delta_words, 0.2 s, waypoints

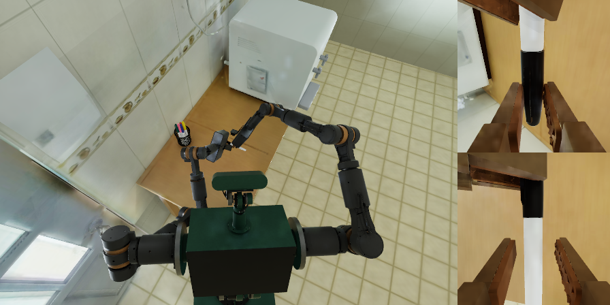R 42 1022 631, -42 91 -6, 44 26 86, 25. L -9 1025 644, 33 70 63, -32 71 -62, 12. Camera 1204, 1 87 49, 100 -1 0

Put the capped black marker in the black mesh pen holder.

R right 7 up 13 tipaway 0 open 1 L close 12
